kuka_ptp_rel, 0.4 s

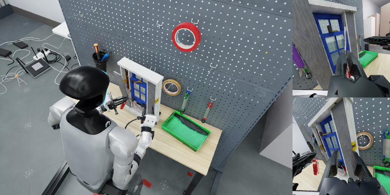R joints 0 0 4 -10 18 -15 25, 282 -75 231, 88 41 22, 46 -85 -24, 27. L joints -13 36 -30 3 -17 -40 -4, 276 59 228, 74 -63 22, -60 -77 -20, 5. Camera -223 -360 1014, 55 32 -77, 51 -86 0

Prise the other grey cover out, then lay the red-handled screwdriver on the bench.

R: PTP_REL {A1 0.53, A2 2.00, A3 4.20, A4 4.65, A5 -0.11, A6 -7.47, A7 5.29}
R: GRIP(27.6)
L: PTP_REL {A1 -1.47, A2 -3.76, A3 -1.94, A4 1.88, A5 -2.27, A6 -0.88, A7 -1.30}
L: GRIP(0.0)
